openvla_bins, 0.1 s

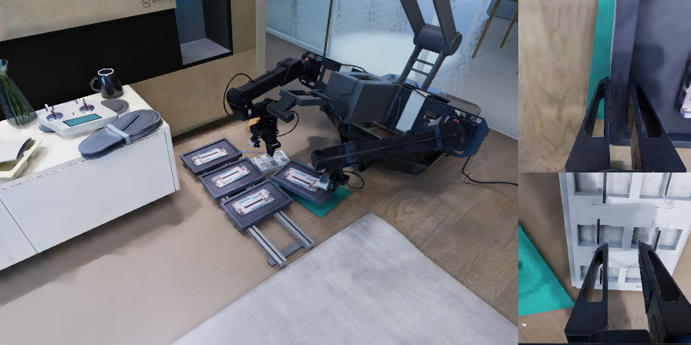R 47 -91 1554, -2 75 66, -45 -60 67, 22. L 290 67 1331, 1 76 64, -78 -40 48, 11. Camera 1024, 0 -75 -66

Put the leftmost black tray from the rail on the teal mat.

131 132 129 129 131 129 55 130 133 136 129 134 134 0
